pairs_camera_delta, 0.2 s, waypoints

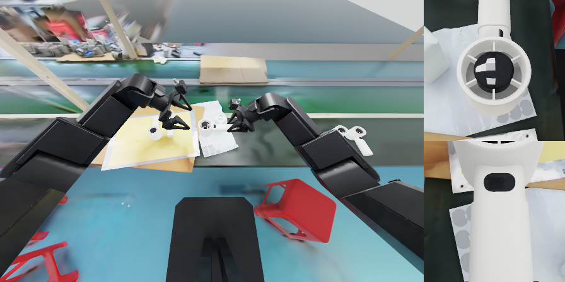R 75 -58 503, -70 36 61, 0 -86 51, 32. L -89 -88 445, 70 36 61, 1 86 -51, 92. Base. Camera 571, 1 -50 -87

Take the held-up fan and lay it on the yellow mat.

R: position x=+0 y=-3 z=-1 rotation rx=+0.5 ry=-0.1 rz=+0.5 grip=-32 | L: position x=+0 y=-5 z=-1 rotation rx=+0.1 ry=-0.3 rz=-0.4 grip=+1 | base forward=+0 left=+0 turn_left=+0.0
